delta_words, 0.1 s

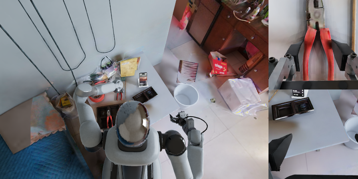R 341 1234 455, -21 59 78, 97 1 25, 98. L -134 1471 758, 1 96 26, 100 0 -2, 45. Camera 1485, 1 88 47, 100 -1 0

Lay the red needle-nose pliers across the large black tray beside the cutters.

L close 45
